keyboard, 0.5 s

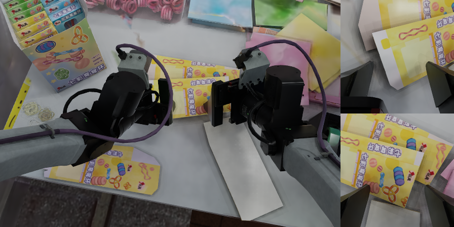R 126 654 308, -44 56 71, 90 22 38, 87. L -37 658 307, 40 57 72, 92 -29 -28, 87. Camera 697, 0 92 39, 100 0 0

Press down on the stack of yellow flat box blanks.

R> a17 f1 s2 L> d15 f2 s3
